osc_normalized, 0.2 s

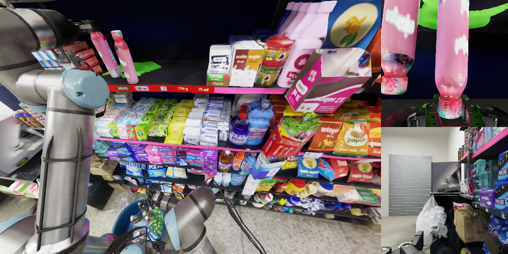R 290 432 897, 14 99 0, 99 -14 0, 87. L 566 400 1745, 100 1 -6, -1 100 2, 33. Camera 80 -16 1773, 69 16 -70, 15 -99 -8

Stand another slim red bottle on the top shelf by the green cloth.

[0.000, 0.000, 0.000, 0.000, 0.000, 0.000, -1.00, -0.003, 0.001, 0.000, 0.000, 0.000, 0.000, 1.00]
